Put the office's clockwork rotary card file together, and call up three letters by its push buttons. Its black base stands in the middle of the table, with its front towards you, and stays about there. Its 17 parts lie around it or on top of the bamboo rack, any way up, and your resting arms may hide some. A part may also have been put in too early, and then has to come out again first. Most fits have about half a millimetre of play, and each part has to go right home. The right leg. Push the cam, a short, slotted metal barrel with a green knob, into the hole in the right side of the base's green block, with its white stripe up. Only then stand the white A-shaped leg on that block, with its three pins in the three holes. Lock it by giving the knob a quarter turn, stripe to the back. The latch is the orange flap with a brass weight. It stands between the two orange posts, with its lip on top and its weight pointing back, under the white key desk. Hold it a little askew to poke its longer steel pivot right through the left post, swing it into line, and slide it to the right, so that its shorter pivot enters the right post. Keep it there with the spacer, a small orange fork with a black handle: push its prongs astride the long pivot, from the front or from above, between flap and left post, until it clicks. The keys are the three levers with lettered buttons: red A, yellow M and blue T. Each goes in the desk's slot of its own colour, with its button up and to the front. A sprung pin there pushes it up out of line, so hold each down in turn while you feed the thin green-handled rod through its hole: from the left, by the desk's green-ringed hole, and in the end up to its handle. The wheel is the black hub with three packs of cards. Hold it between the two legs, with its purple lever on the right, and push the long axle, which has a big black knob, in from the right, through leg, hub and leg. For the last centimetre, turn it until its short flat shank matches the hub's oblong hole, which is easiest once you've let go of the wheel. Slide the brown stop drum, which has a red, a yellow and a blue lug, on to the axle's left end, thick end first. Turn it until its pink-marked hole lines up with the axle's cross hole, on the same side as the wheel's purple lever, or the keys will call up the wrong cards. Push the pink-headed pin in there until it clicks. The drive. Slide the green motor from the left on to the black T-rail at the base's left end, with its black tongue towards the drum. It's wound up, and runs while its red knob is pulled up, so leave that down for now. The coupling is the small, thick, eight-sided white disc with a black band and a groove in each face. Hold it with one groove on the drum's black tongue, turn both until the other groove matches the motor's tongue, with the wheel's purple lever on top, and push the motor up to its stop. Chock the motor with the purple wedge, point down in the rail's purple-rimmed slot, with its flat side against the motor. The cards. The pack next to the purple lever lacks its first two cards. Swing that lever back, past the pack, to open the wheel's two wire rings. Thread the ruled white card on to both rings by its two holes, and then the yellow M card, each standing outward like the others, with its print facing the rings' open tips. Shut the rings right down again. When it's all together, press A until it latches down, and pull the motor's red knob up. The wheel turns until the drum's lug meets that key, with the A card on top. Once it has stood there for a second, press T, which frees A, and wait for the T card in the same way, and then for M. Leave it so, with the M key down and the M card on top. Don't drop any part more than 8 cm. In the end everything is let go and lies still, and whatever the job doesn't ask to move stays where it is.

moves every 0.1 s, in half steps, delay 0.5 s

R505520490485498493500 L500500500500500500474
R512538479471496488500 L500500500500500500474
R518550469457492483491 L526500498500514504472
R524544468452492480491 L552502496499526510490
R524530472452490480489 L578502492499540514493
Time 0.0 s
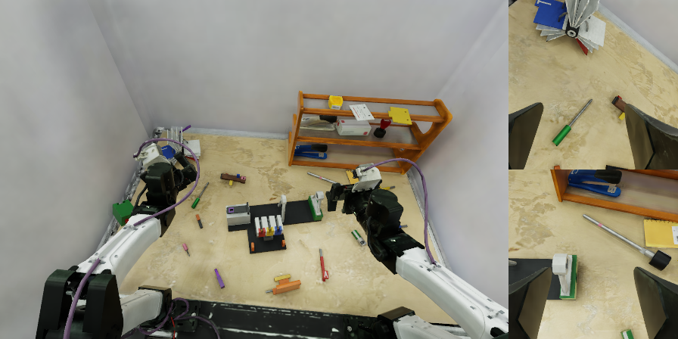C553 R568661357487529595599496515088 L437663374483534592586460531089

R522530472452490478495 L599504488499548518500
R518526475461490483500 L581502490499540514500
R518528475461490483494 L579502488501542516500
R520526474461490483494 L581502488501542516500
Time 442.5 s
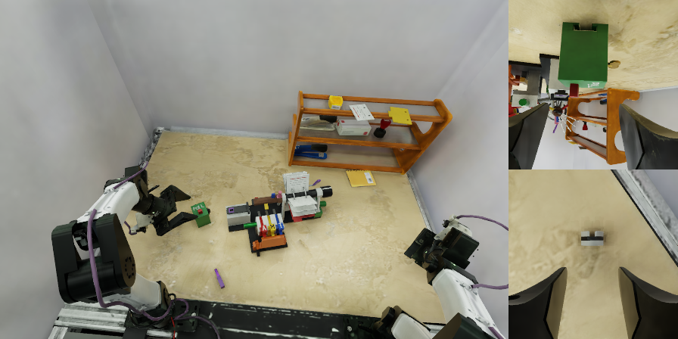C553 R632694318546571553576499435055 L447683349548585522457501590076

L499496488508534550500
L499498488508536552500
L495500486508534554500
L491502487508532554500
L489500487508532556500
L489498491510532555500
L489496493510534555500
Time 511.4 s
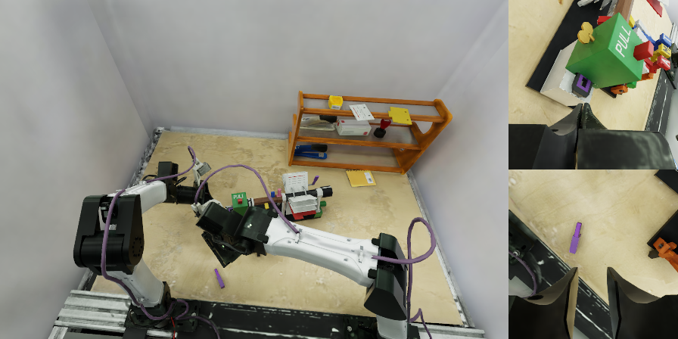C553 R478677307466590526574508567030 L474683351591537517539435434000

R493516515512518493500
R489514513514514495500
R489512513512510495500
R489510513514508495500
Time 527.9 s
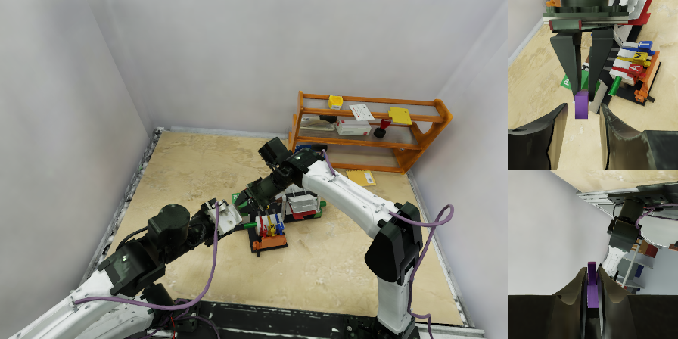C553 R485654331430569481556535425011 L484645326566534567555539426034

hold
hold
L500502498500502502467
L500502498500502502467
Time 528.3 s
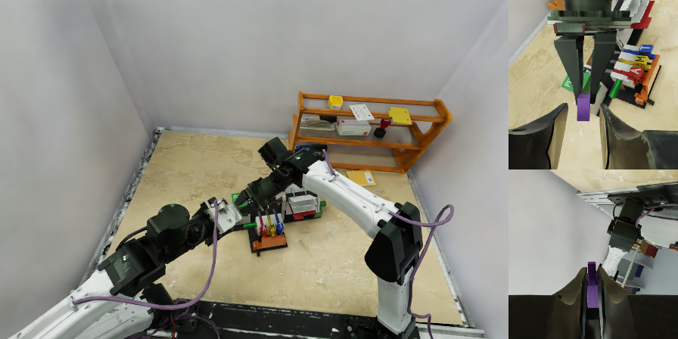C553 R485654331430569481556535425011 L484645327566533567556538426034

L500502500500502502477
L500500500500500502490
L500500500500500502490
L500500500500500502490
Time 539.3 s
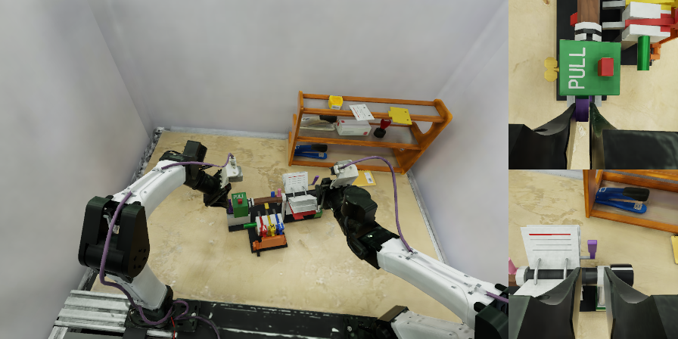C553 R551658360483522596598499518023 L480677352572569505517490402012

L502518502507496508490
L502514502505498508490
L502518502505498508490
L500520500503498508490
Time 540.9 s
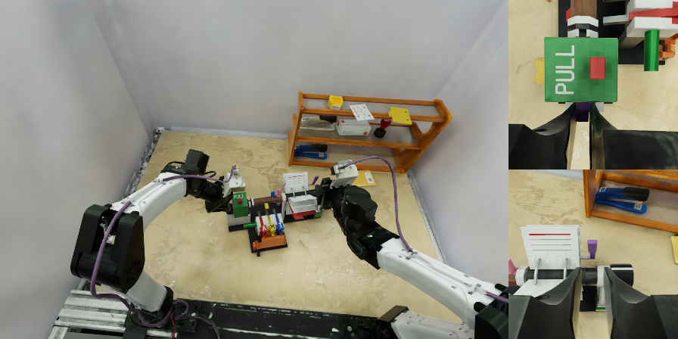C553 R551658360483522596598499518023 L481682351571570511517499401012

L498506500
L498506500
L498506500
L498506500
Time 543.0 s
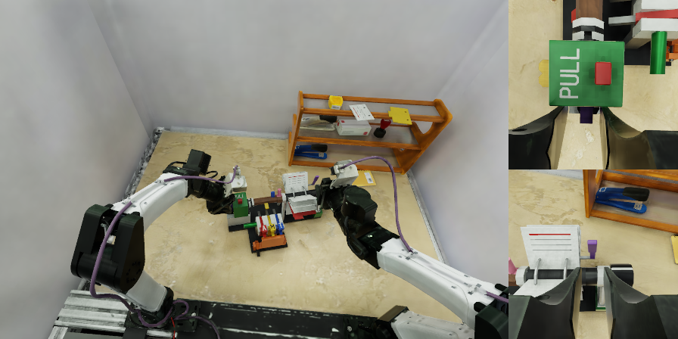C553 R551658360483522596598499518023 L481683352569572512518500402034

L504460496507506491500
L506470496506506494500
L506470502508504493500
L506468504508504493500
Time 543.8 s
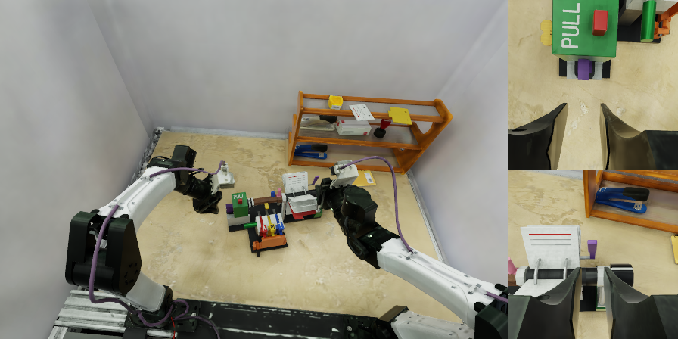C553 R551658360483522596598499518023 L472677349567574510519496402034

hold
L498504502
L498504500
L498504502
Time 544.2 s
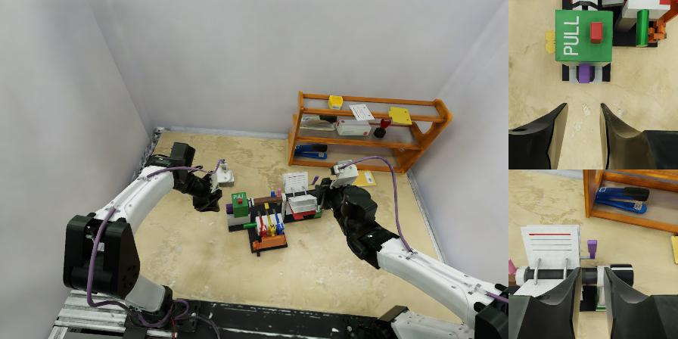C553 R551658360483522596598499518023 L473674350569571511517499401034

L498504502
L498504502
L498504500
L498504500
L498504500
R497500512 L498504500
R494502527500500502500 L498504500
R492502525 L500504500
R493500535 L500504500
R491488537 L500504500
R491480541506500504500 L500504500
R489478539508500505500 L500504500
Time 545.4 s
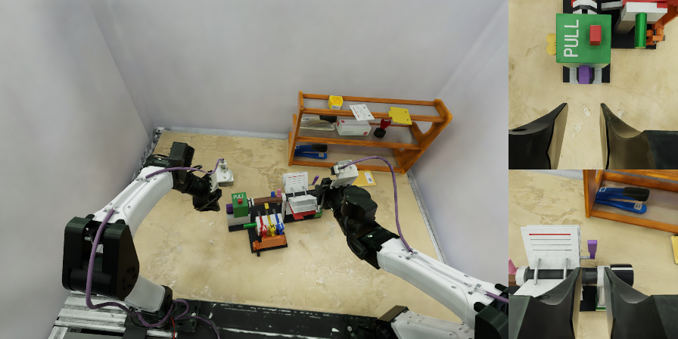C553 R551659361483523596598499518023 L473673350570571512517499402034

R489476537508498503500
R490474533508498503500
R490474533508500503500
R491476535506500504500
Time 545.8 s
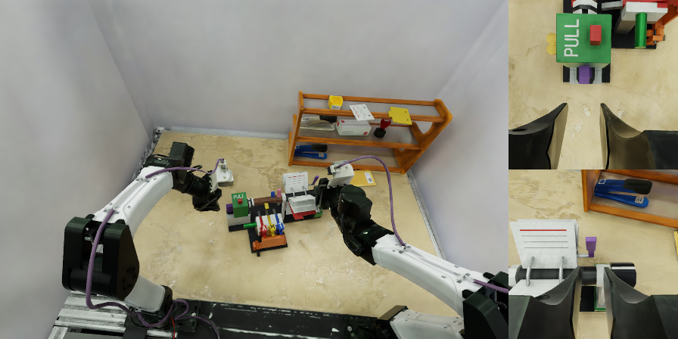C553 R551663363484526595598498517023 L473673350570571512517499402034

R490478533506500504500
R492478527506500504500
R494478521506500504500
R495476518506500504500 L500504498
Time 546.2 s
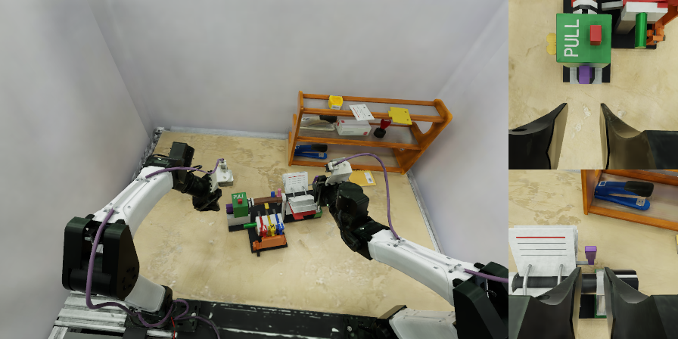C553 R551663366483525595598499518023 L473673350570571512517499402034

R495476518506500504500
R495478518506500504500
R495478516506500502500
R497486510
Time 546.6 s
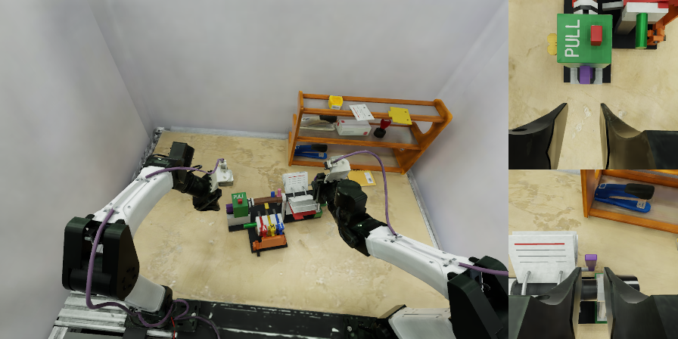C553 R550663367484526595598499517023 L473673350570571512517500402034

R498496504
hold
hold
hold
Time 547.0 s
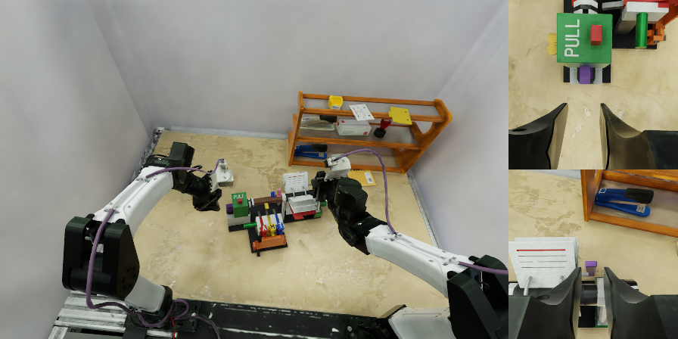C553 R550662369483524596598499517023 L473673350570571512517499402034

hold
R500500500500500500495
R500500500500500500495
R500500500500500500495
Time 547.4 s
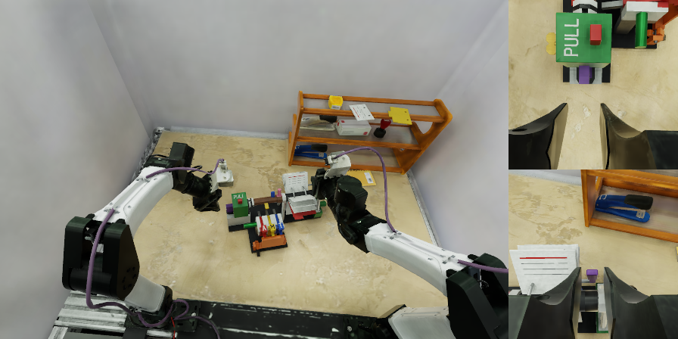C553 R550660370483522596598499517023 L473673350570571512517499402034

R500500500500500500495
R500500500500500500495
R500500500500500500495
R500500500500500500495
R500500500500500500495
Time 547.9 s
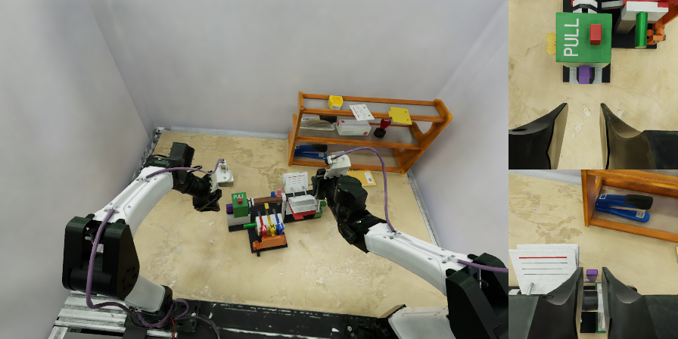C553 R550660370483522596598499517019 L473673350570571512517499402034

R500500500500500500495
R500500500500500500495
R500502500500500500495
R500500500500500500495
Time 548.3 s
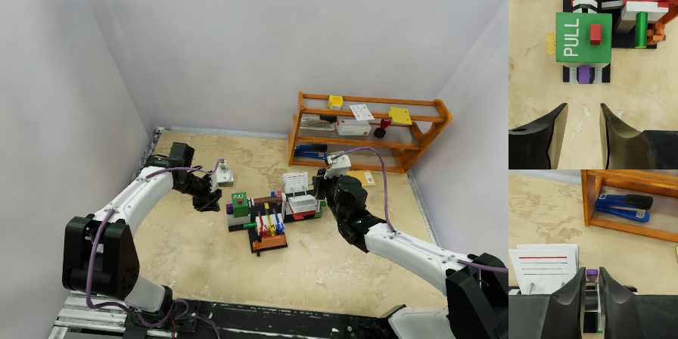C553 R550660370483522596598499517012 L473673350570571512517499402034

R500500500500500500508
hold
hold
hold
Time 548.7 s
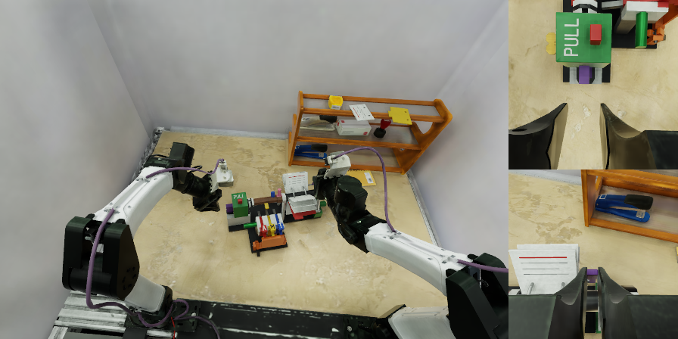C553 R550660370483522596598499517011 L473673350570571512517499402034

R500516502484500497500
R500532506467500494500
R499540512453500492500
R499546514443500490500
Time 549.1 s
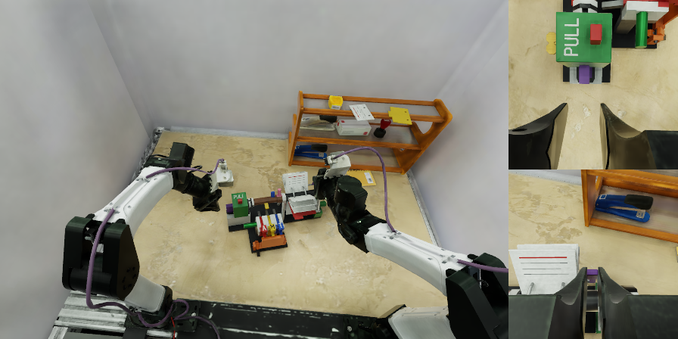C553 R550660370483522596598499517011 L473673350570571512517499402034

R501548510437500489500
R502548504435502489500
R504546500435502489500
R504544496435502489500
R506546494435502489500
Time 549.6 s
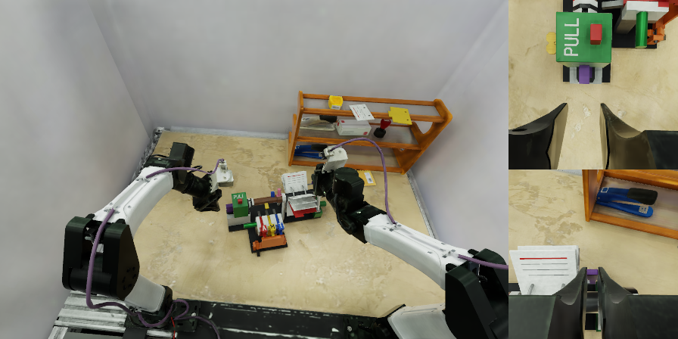C553 R549661373483533593598499519011 L473673350570571512517499402034

R505546490435502489500
R507548485435504489500
R509548481435504489500
R510550475433504487500
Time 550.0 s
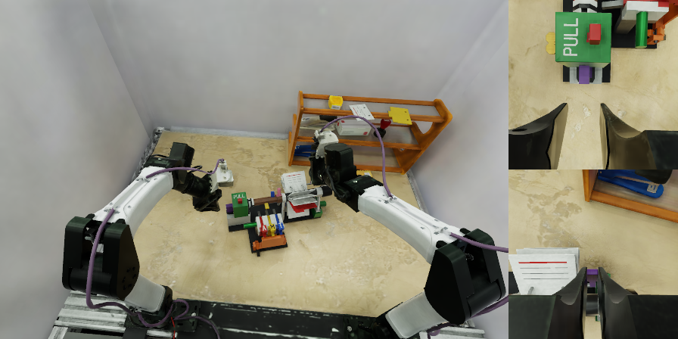C553 R548664378485557581598498520011 L473673350570571512517499402034

R512550471433504487500
R510542473449504490500
R510532475465504495500
R508524475478504496500
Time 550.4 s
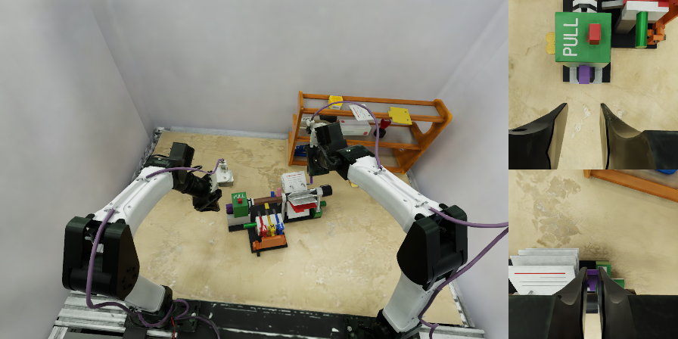C553 R547667382489579561598498520011 L473673350570571512517499402034

R507516481484504497500
R505516488486504497500
R503514492490504497500
R502512496492504499500
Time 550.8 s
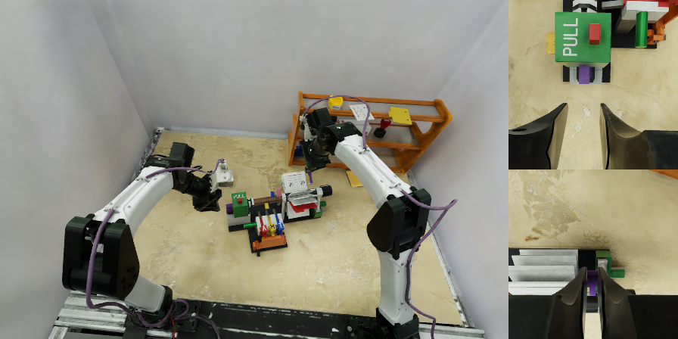C553 R547671384492590543598499520011 L473673350570571512517499402034

R504512496494504498500
R504512496494504498500
R504512494494504498500
R504512494494504498500
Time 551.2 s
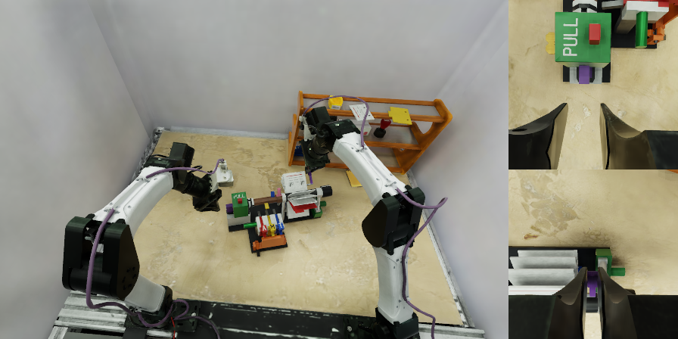C553 R547671384493591541598499520011 L473673350570571512517499402034

R504512494494504498500
R504510494496504498500
R502510494
R502510494
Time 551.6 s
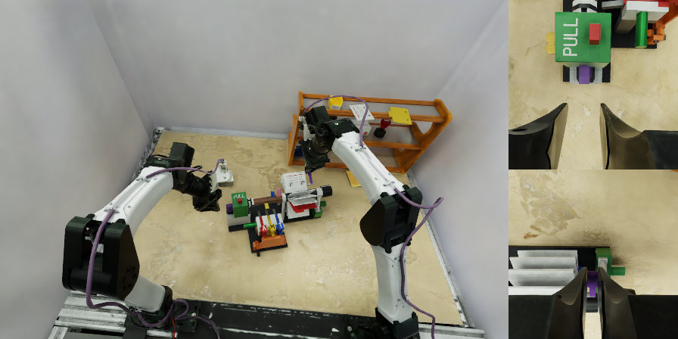C553 R546671384493591540598499520011 L473673350570571512517499402034

R502510494
R502510494
R502510494
R500510494
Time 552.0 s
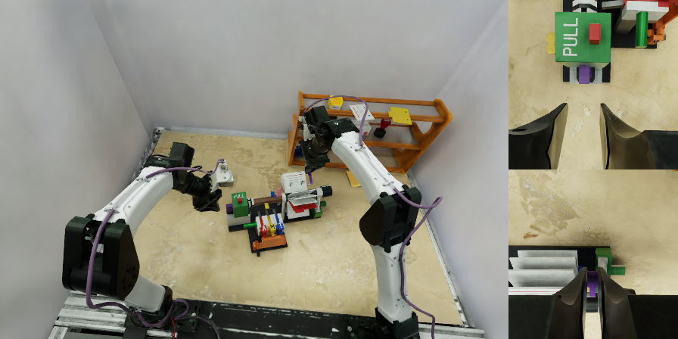C553 R547672384493592539598499520011 L473673350570571512517499402034

R502510494
R502508494
R500508494
R500508494
R500506494
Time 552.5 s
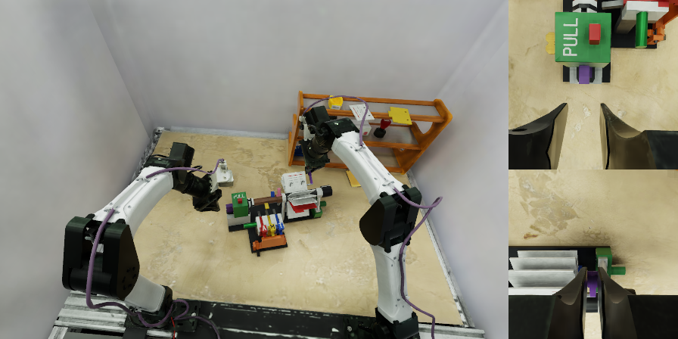C553 R547672384493592539598499519011 L473673350570571512517499402034

R502506494
R502504494
R502504494
R502502494
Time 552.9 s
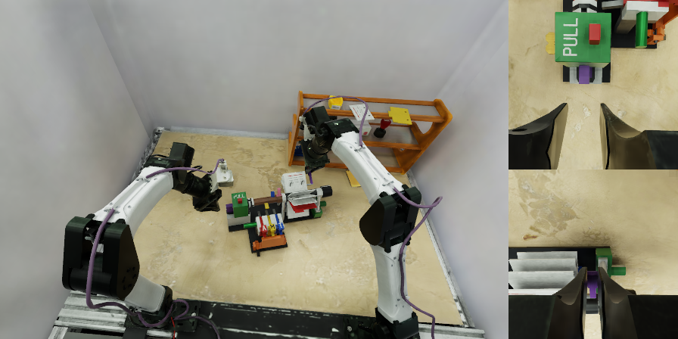C553 R547672385493592540598499518011 L473673350570571512517499402034

R502502494
R502502494
R502502494
R502502494
R502502494
R502502496
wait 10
R500502498498500500490
hold
R500502498500500500514
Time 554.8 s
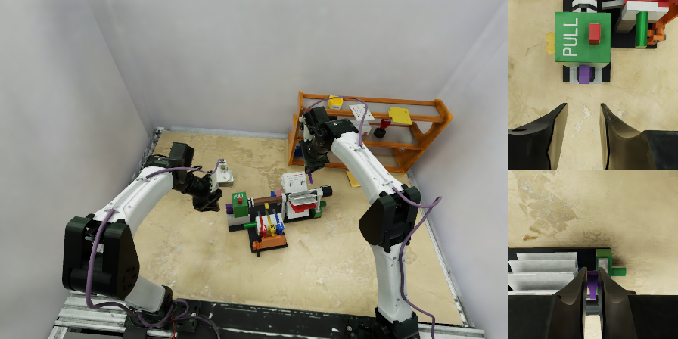C553 R547672385494592539598499518011 L473673350570571512517499402034

R500502498500500500505
hold
R497492512506500502495
R492478523514500505500
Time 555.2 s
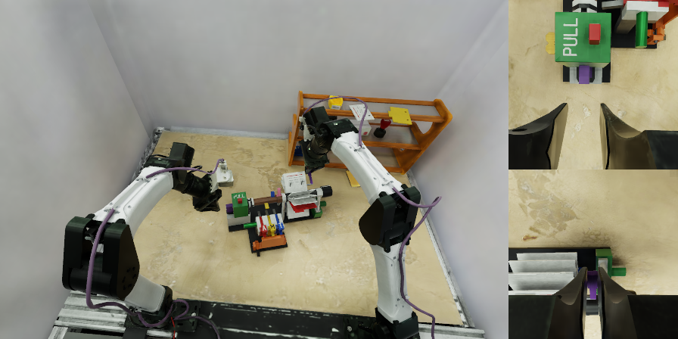C553 R547672385494592539598499518011 L473673350570571512517499402034

R492474525516500505500
R492476525514500505500
R497462508510500503500
R501450490506500502500
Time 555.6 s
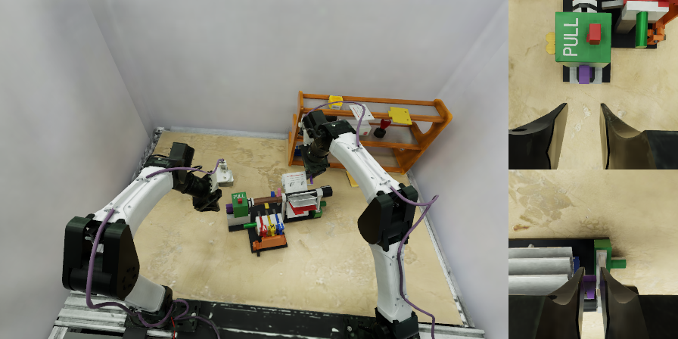C553 R548676381496595532598498518015 L473673350570571512517499402034

R501432486506500504500
R501416484508500503500
R501420488510500505500
R501436490508502503500
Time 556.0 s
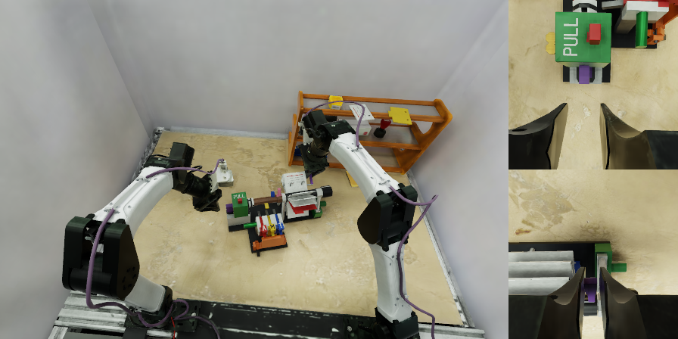C553 R547676383495594534598498518015 L473673350570571512517499402034

R501454486
R501464490
R499468492
R500468494
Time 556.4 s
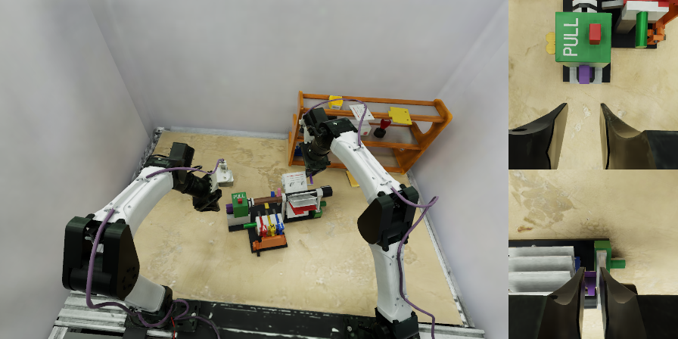C553 R548672382495594535598498518015 L473673350570571512517499402034

R500470496
R500474496
R498480498
R498490498
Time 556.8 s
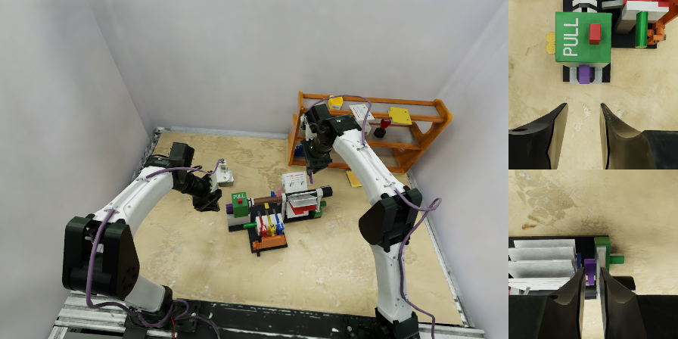C553 R548669381495593536598499517015 L473673350570571512517499402034

hold
R498506500
R500508500
R500506502
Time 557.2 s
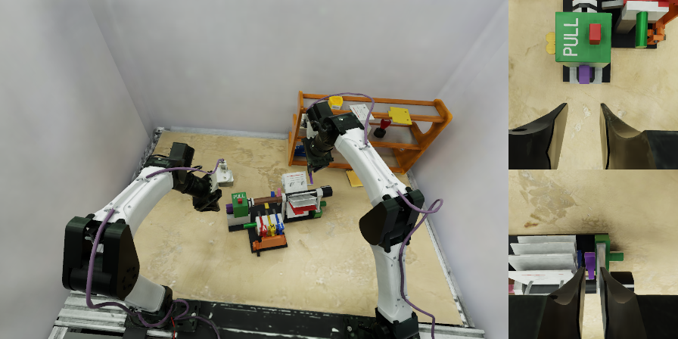C553 R548665381494593537599499517015 L473673350570571512517499402034

R500506502
R500506502
R500506502
R500506502
R500506502
R500506502
R513494509509496487500
R525482518518492475500
R536468523527488466500
R542456527535486459500
R550442524539484455500
R552432530545484454500
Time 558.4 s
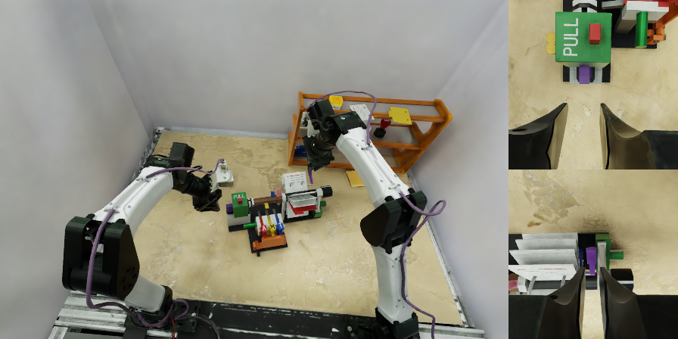C553 R548664381494592538599499517015 L473673350570571512517499402034

R551428534544484452500
R551432534544484452500
R549434536544484452504
R549438532542486451500
